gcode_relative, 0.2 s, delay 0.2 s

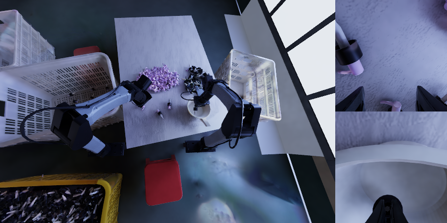R 281 -294 54, -12 11 -99, 12 -99 -13, 8. L 306 67 81, 18 -17 -97, 65 -72 25, 50. Camera 31 -11 745, 29 -10 -95, -3 -100 9

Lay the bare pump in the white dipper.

T1 G91 G1 X0.0 Y0.0 Z0.0 A-0.1 B-0.2 C0.0 S0.0
T2 G91 G1 X1.5 Y7.2 Z-1.5 A0.7 B1.1 C2.7 S50.6
